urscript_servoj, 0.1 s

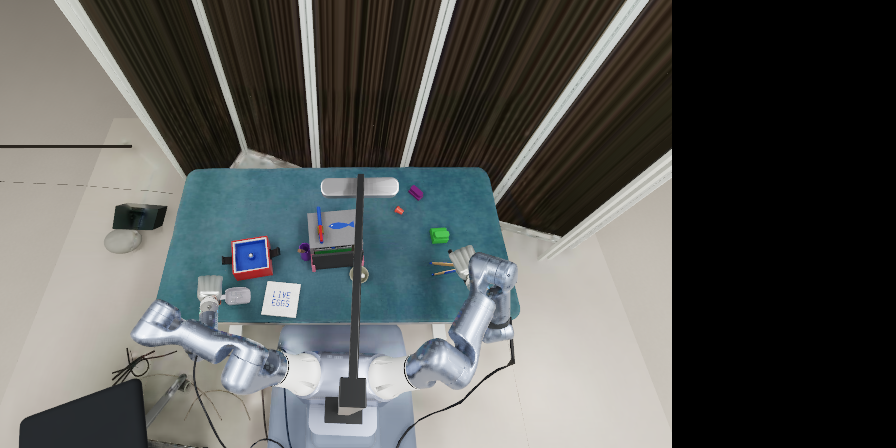R joints 65 -65 -58 -114 -49 103 -19, 362 -401 168, 8 3 -100, 93 35 8, 99, tips -29 71 129, -37 156 134, -34 78 77, -48 82 65, -65 81 58. L joints -26 -66 13 -108 45 79 36, 285 463 51, 0 0 -100, 99 15 0, 36, tips -5 96 119, 12 123 147, 13 81 72, 32 79 72, 49 80 66. Camera -114 24 1347, 48 1 -88, 2 -100 0
servoj([1.1369, -1.1336, -1.0074, -1.9846, -0.8561, 1.8006, -0.3306]) # right
rq_move(14) # right
set_thumb([-0.029, 0.071, 0.129]) # right
set_index([-0.037, 0.156, 0.134]) # right
set_middle([-0.034, 0.078, 0.077]) # right
set_ring([-0.048, 0.082, 0.065]) # right
set_little([-0.065, 0.081, 0.058]) # right
servoj([-0.4583, -1.1521, 0.2287, -1.8783, 0.7845, 1.3767, 0.6329]) # left
rq_move(166) # left
set_thumb([-0.005, 0.096, 0.119]) # left
set_index([0.012, 0.123, 0.147]) # left
set_middle([0.013, 0.081, 0.072]) # left
set_ring([0.032, 0.079, 0.072]) # left
set_little([0.049, 0.080, 0.066]) # left

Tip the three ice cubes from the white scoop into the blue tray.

rq_move(3) # right
servoj([-0.4456, -1.2088, 0.2249, -1.8154, 0.7848, 1.3762, 0.6281]) # left
rq_move(167) # left
